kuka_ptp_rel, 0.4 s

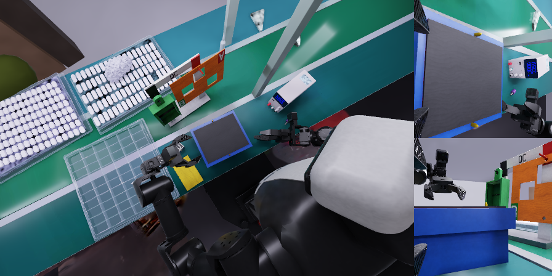R joints 36 -35 6 -103 -92 33 41, 243 -106 114, 57 82 0, 0 0 -100, 92. L joints 2 35 0 -100 2 3 -88, 349 169 140, -4 -86 -51, -100 6 -2, 92. Camera 227 192 927, 16 -10 -98, -53 -85 0

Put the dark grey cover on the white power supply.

L: PTP_REL {A1 -0.83, A2 1.44, A3 -2.44, A4 1.14, A5 0.25, A6 -1.59, A7 0.21}
